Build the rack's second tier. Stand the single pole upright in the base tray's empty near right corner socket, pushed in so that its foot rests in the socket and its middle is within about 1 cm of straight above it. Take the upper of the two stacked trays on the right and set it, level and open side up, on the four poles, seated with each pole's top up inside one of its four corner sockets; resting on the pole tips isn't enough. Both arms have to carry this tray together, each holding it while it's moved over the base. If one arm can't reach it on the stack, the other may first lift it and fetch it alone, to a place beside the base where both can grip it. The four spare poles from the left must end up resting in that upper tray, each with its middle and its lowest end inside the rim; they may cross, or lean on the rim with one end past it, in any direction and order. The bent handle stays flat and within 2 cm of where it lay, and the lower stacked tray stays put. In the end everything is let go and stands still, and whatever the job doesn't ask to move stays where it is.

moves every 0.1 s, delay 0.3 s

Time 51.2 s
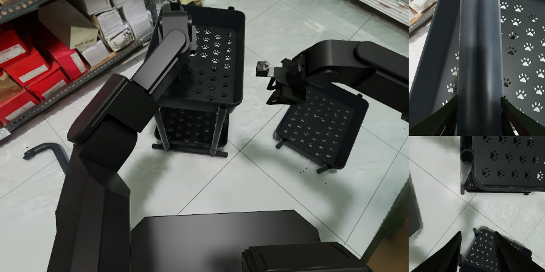C565 R549617336470593522513481597042e631565287 L488621384497585552600499507048e445597299

L503560505497499501490
L493565501494498501490
L493544501496498499490
L497526500498498498490
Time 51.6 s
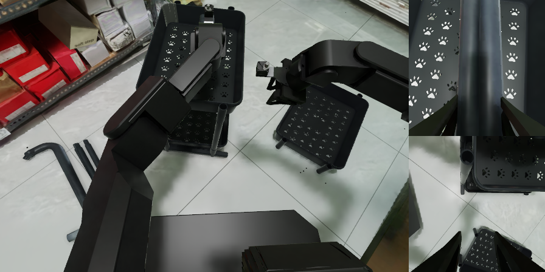C565 R549617336470593522513481597042e631565287 L506631388500583556600500500048e460599302

L501511500
L503508499
L501506499
L500505498
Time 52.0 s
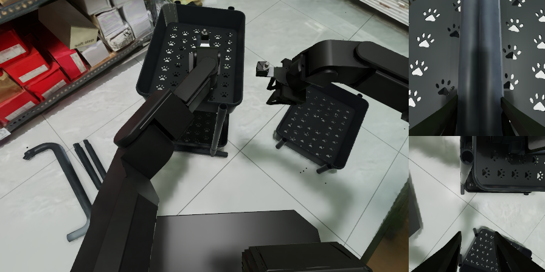C565 R549617336470593522513481597042e631565287 L504648388498584554600502501048e463606300

L500503499
hold
hold
hold
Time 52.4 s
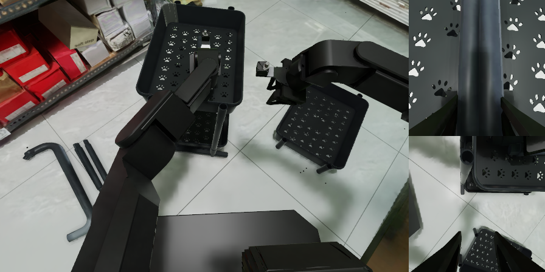C565 R549617336470593522513481597042e631565287 L505649388498584554600501501048e463606300

hold
hold
hold
L499500500500500500516
